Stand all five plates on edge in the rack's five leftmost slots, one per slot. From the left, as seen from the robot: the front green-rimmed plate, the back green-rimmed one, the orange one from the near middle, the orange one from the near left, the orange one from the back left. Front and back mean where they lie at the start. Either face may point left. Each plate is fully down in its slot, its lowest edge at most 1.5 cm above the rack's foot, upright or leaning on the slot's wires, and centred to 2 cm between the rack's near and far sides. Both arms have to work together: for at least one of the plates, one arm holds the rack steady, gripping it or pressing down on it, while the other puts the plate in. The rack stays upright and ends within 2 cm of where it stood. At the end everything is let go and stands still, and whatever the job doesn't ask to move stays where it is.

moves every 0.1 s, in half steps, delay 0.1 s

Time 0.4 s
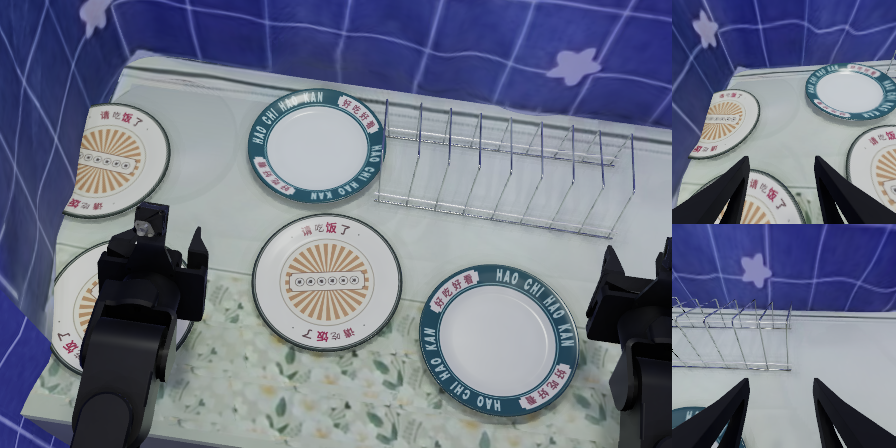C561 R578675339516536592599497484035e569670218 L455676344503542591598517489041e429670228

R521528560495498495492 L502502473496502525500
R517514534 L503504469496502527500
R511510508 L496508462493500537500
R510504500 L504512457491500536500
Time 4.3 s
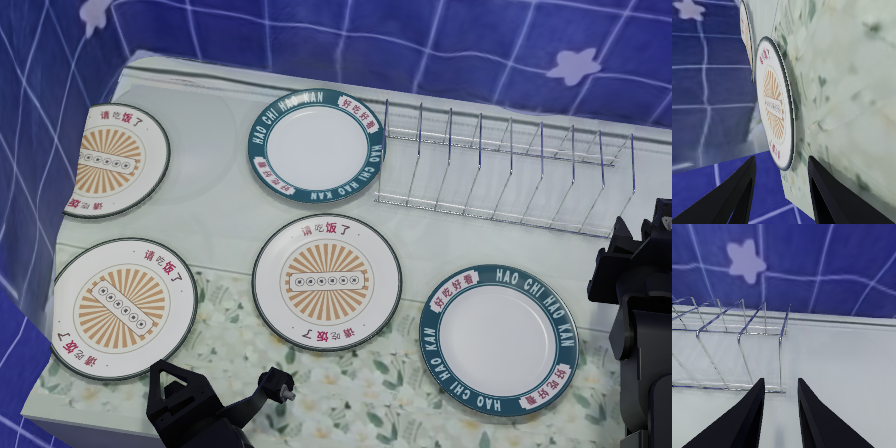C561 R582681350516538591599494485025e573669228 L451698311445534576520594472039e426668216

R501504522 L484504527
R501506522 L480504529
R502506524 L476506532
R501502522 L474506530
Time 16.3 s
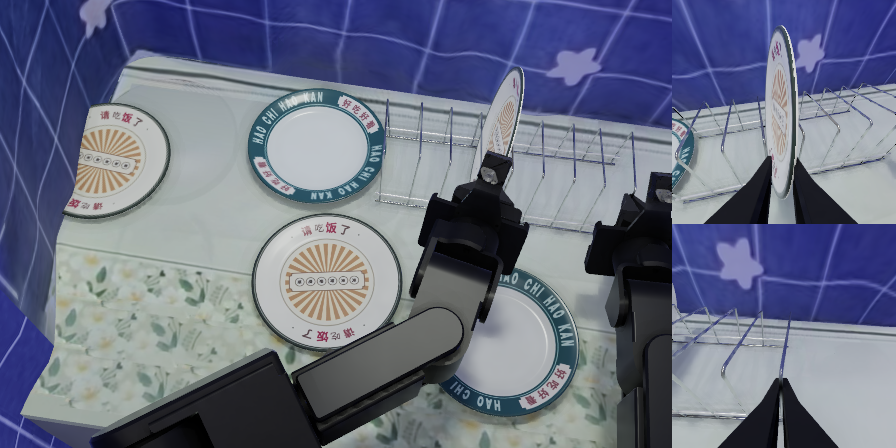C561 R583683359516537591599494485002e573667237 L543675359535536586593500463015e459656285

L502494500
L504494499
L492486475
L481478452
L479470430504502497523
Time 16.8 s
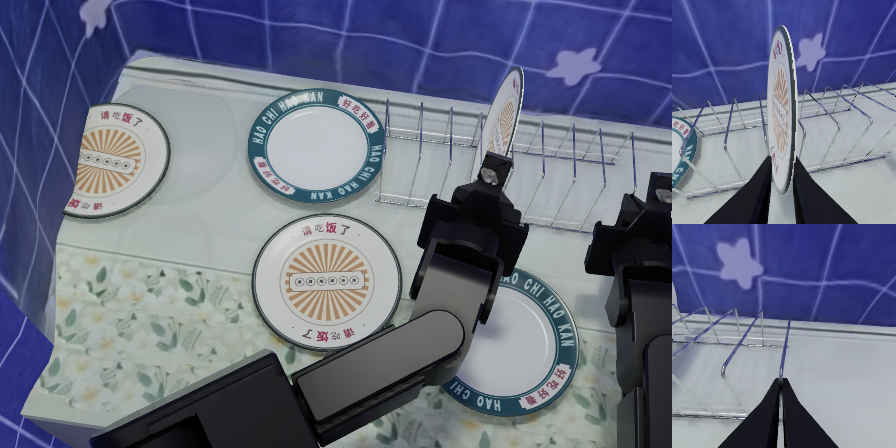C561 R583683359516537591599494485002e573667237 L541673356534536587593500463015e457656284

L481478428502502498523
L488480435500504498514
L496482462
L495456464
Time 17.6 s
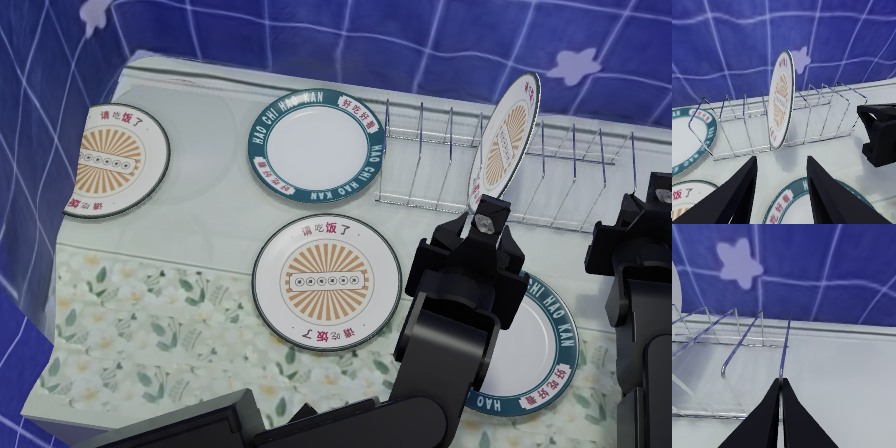C561 R583683359516537591599494485002e573667237 L537662339535535587593500462038e451659281

Le497494509
hold
L495494507
L495494505
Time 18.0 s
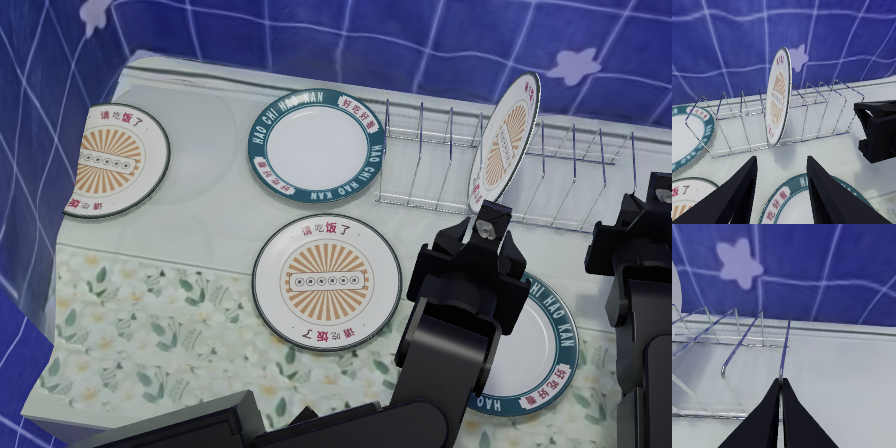C561 R583683359516537591599494485002e573667237 L537663338535536586593500462038e451659281

L498494502
L500496500
L502496500
hold
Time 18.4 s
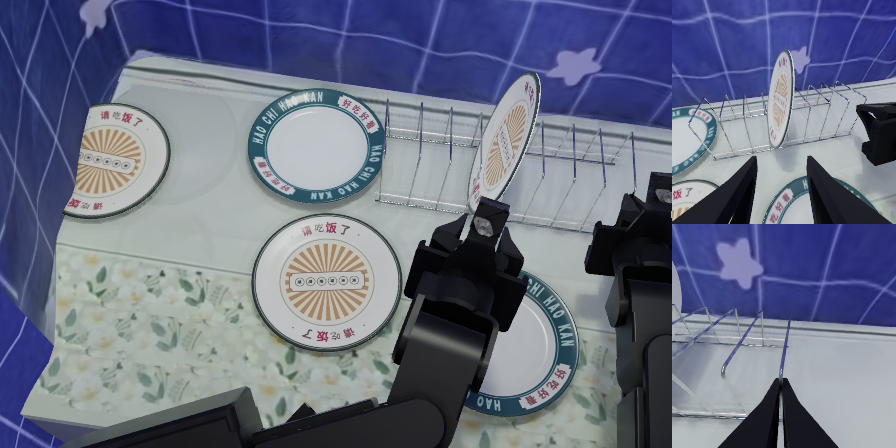C561 R583683359516537591599494485002e573667237 L537663339535535587593500462038e450659281

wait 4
L498498502e500500500
L492490513507498503500e495504495
L480480525513496506500e490508489
L462478540517494508500e485512480
L448484546522492513500e477518471
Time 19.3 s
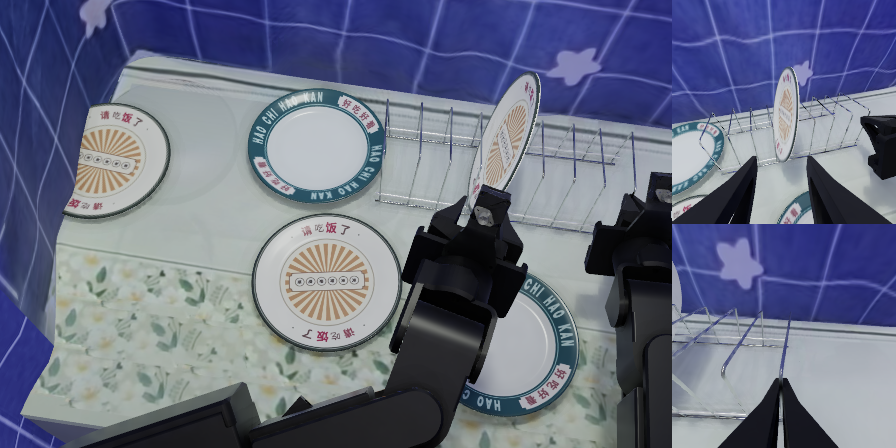C561 R583683359516537591599494485002e573667237 L535655344535527590592507462038e449659280

L427496549523486519500e472522460
L415510551520486527500e469526452
L403518555519484536500e468526448
L387532557516480542500e468524446
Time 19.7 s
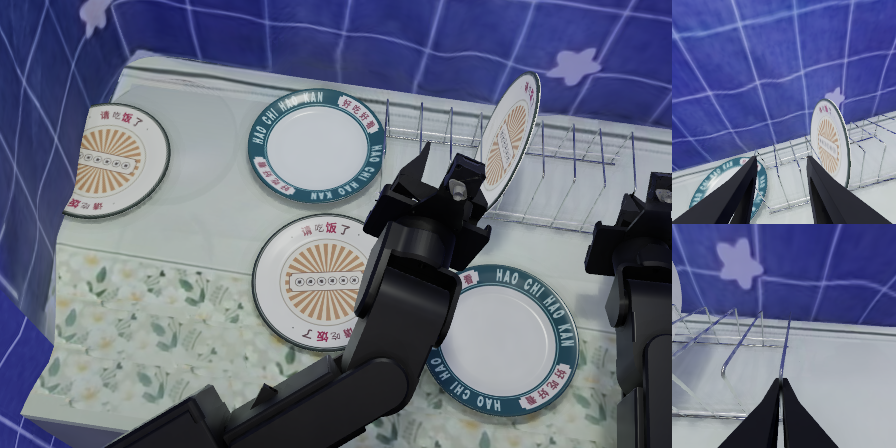C561 R583683359516537591599494485002e573667237 L522648354526510596591530472038e445662274

L376550553511478549500e465524441
L365570546504478556500e464524437
L356586540497478559500e466522434
L343600532489476562500e466520434
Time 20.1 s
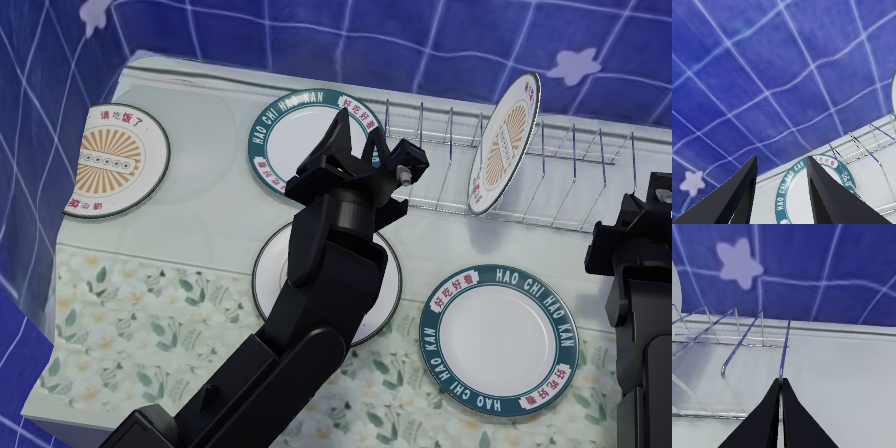C561 R583683359516537591599494485002e573667237 L499653364510506599575565488038e439666264

L335612521481476562500e468516434
L331618507475476560500e470514436
L329620493470476557500e474512437
L333618478467476551500e477510441
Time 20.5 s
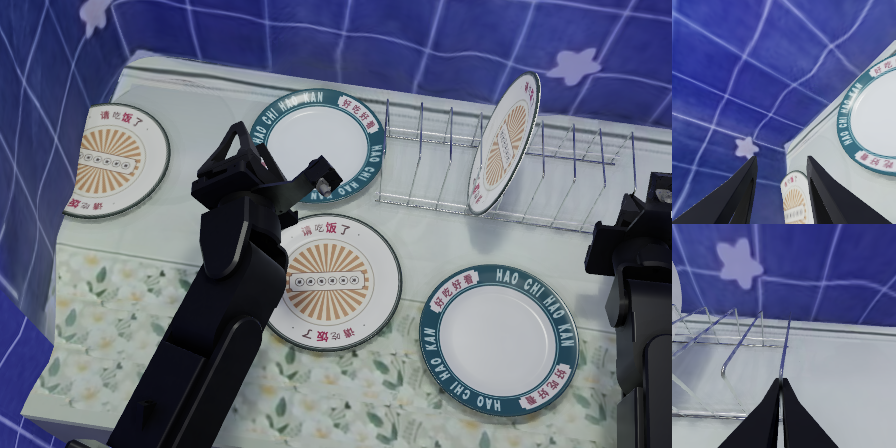C561 R583683359516537591599494485002e573667237 L468669368490517598541590488038e434669254

L341610467466476545500e480506444
L359600461467480537500e483504452
L381584459472484528500e486504460
L408568463477486522500e489502467
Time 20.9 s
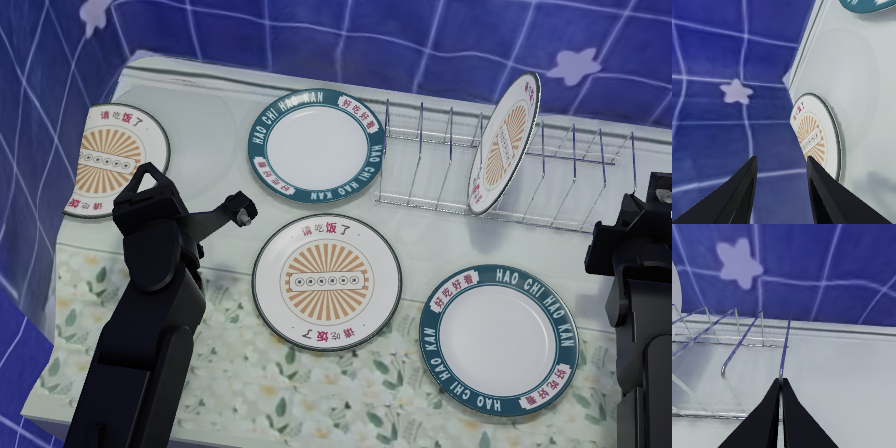C561 R583683359516537591599494485002e573667237 L441683363471529591518595476038e431670246

L443552470482490515500e492502477
L473540480489496506500e496500486
L487530484492498503500
L489532483492498503500
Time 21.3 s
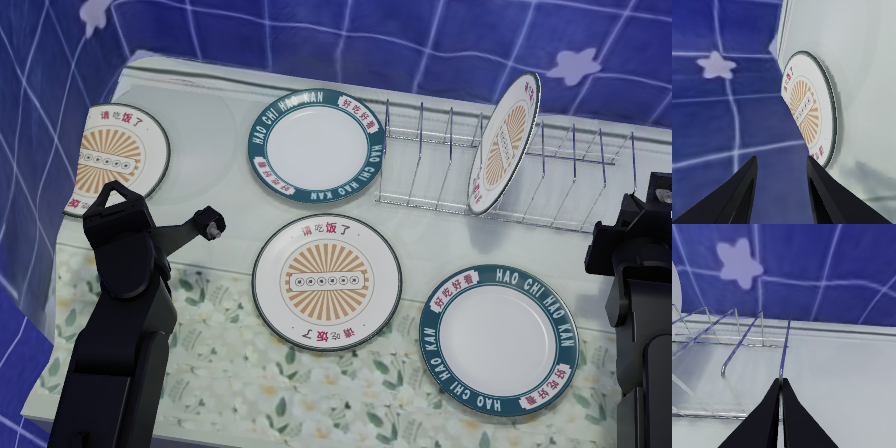C561 R583683359516537591599494485002e573667237 L435686362467531589514595472038e430670244

L492530485492500503500
L492532485492500501500
L492530485492498501500
L492524487494498501500
L495512495
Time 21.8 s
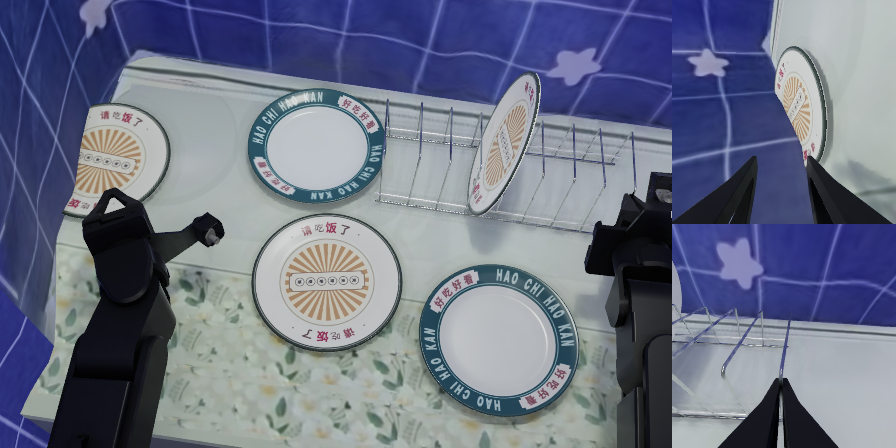C561 R583683359516537591599494485002e573667237 L434689360466534588513594469038e430670243

L498504498
hold
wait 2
L493522505
L485542510
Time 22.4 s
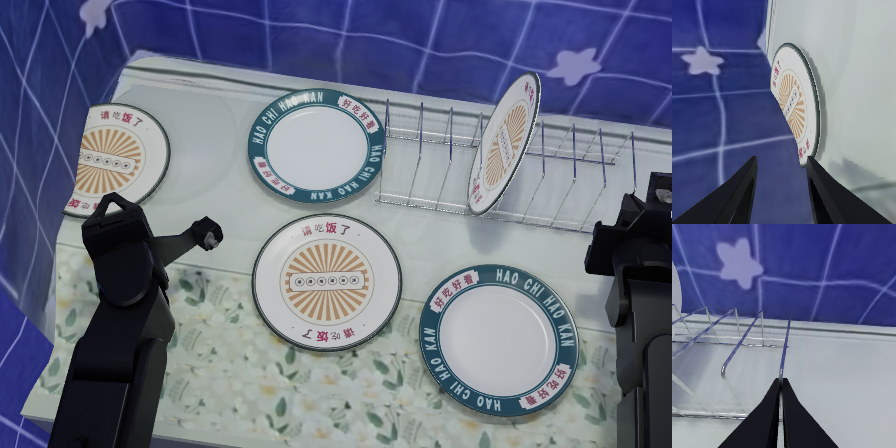C561 R583683359516537591599494485002e573667237 L434690360466533588514595470038e430670243

L487542506
L489528510
L494512515
L493512519
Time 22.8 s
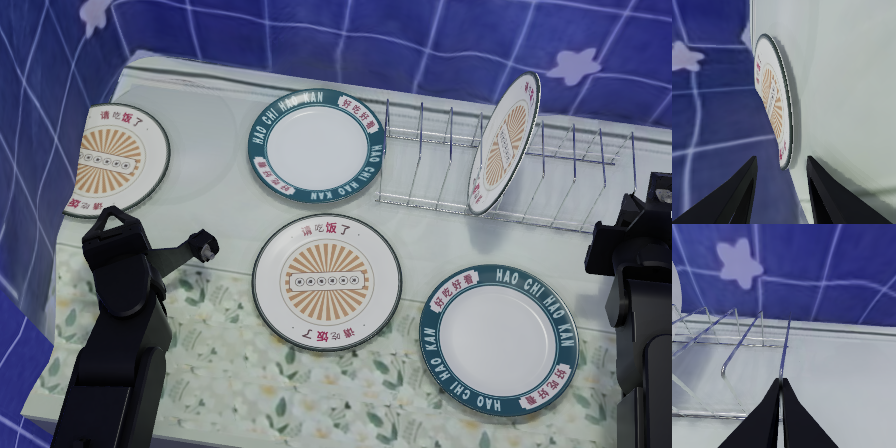C561 R583683359516537591599494485002e573667237 L432698360466535587513594468038e430670243

L493508523
L492506529
L500500500
L500500500500500500500
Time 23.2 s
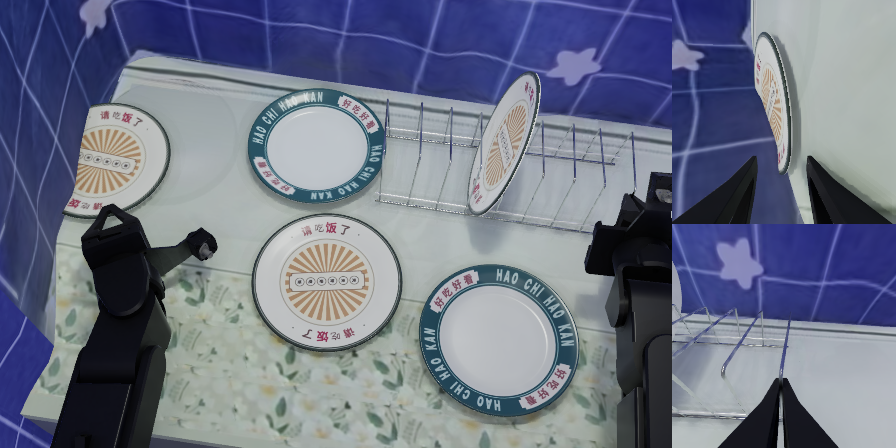C561 R583683359516537591599494485002e573667237 L431698361465533588513594470038e429670244

L507498493
L507496495
L507496495
L506496497
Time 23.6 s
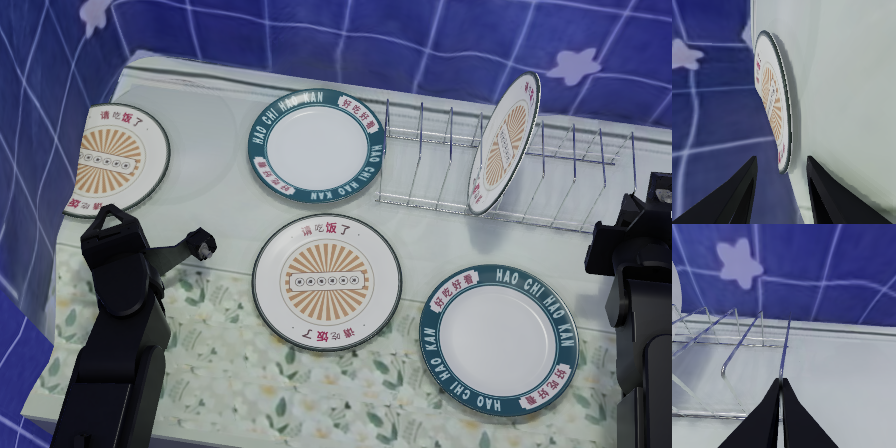C561 R583683359516537591599494485002e573667237 L431698361465533588513594469038e429670244

L506496497
L506496497
L505496505
L502496514
L499496522
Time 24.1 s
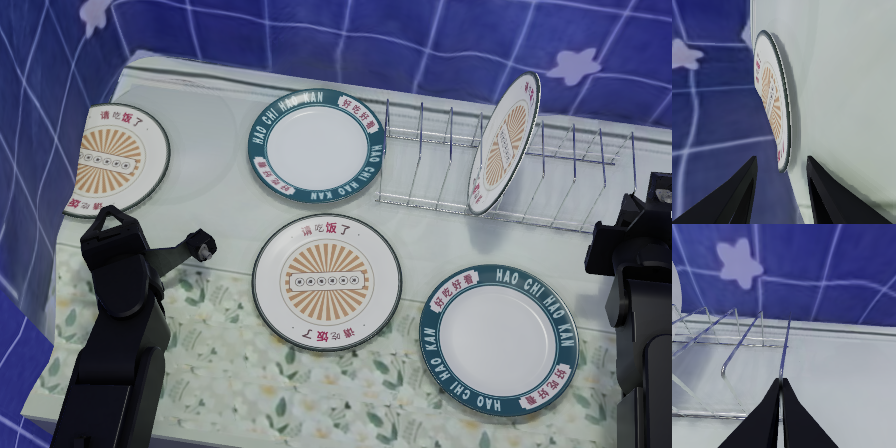C561 R583683359516537591599494485002e573667237 L431698361465533588513594469038e429670244

L496494529
L495498531
L495498531
L496498527
L496498527
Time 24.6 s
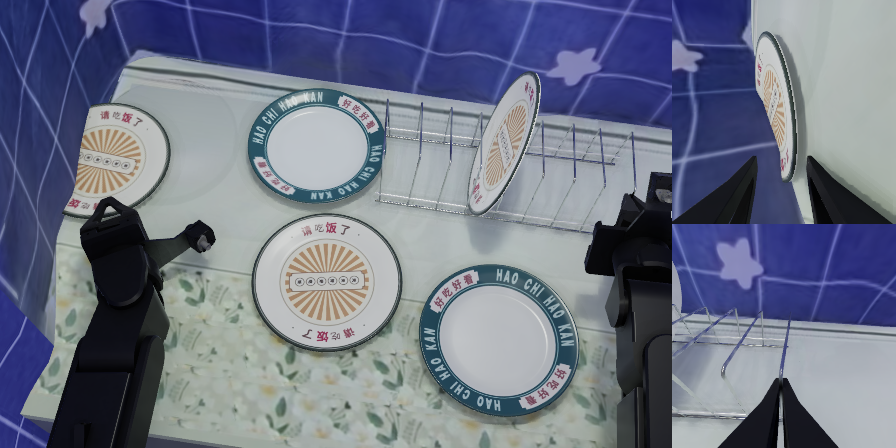C561 R583683359516537591599494485002e573667237 L430698364465533588513594469038e429669247

L496498527
L496498527
L497498521
L498498514
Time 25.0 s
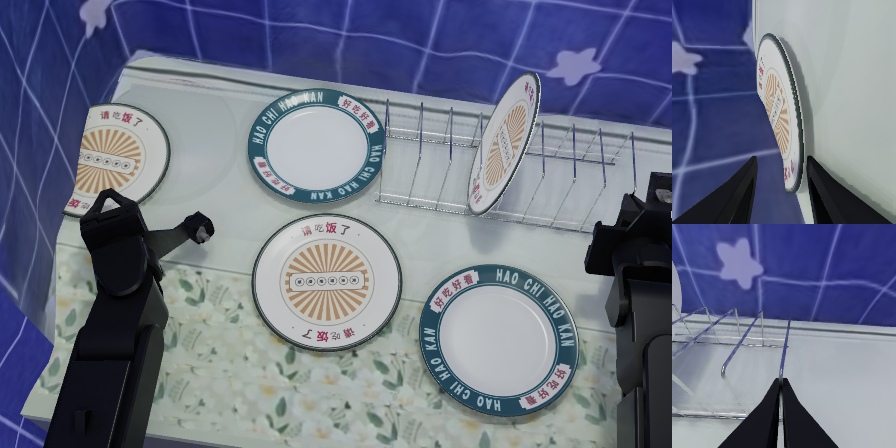C561 R583683359516537591599494485002e573667237 L429698367465533588513594469038e429669250

L498498512
L498498510
L499498508
L501498504
